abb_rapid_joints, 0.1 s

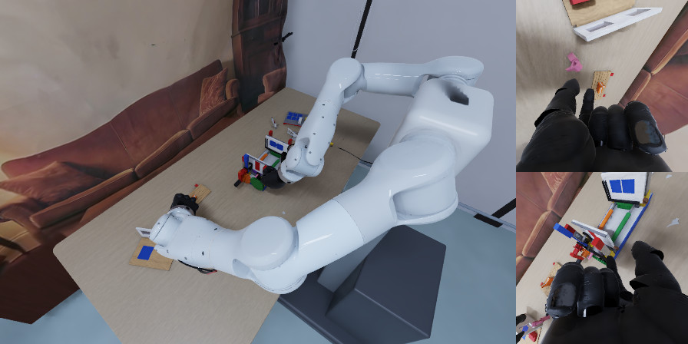R joints -7 -99 -26 -85 -43 -12 69, 383 58 141, 19 -78 -60, -58 -58 57, 44, tips 0 -123 193, 2 -175 196, -6 -136 119, 4 -135 105, 26 -135 103. L joints 31 -33 -5 -49 78 -29 42, 536 395 93, -4 -9 -100, 73 -69 3, 24, tips 17 136 190, 19 170 187, -2 143 106, 14 142 90, 40 133 86. Camera 75 610 843, 39 -54 -75, -81 -59 0
T_ROB_R: MoveAbsJ [-7.5,-99.4,-26.5,-85.5,-42.7,-12.1,69.0], vmax, fine, tool0;
T_ROB_R: g_MoveTo 44.1;
T_ROB_R: Set_thumb [0.1,-123.3,192.9];
T_ROB_R: Set_index [1.9,-174.6,196.2];
T_ROB_R: Set_middle [-5.7,-135.9,118.9];
T_ROB_R: Set_ring [4.1,-134.5,105.0];
T_ROB_R: Set_little [25.6,-135.4,102.9];
T_ROB_L: MoveAbsJ [30.9,-33.1,-5.1,-49.3,78.4,-28.9,42.4], vmax, fine, tool0;
T_ROB_L: g_MoveTo 23.6;
T_ROB_L: Set_thumb [17.2,135.8,190.2];
T_ROB_L: Set_index [19.4,170.2,187.2];
T_ROB_L: Set_middle [-1.5,142.6,105.8];
T_ROB_L: Set_ring [14.1,142.3,89.9];
T_ROB_L: Set_little [39.5,133.2,86.0];

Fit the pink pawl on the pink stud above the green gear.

T_ROB_R: g_MoveTo 45.1;
T_ROB_R: Set_thumb [0.8,-123.5,192.7];
T_ROB_R: Set_index [2.2,-174.1,196.0];
T_ROB_L: MoveAbsJ [30.7,-32.6,-4.5,-49.8,80.1,-27.5,42.1], vmax, fine, tool0;
T_ROB_L: g_MoveTo 26.1;
T_ROB_L: Set_thumb [17.9,136.3,189.8];
T_ROB_L: Set_index [19.8,169.3,186.7];
T_ROB_L: Set_little [39.4,133.3,85.9];
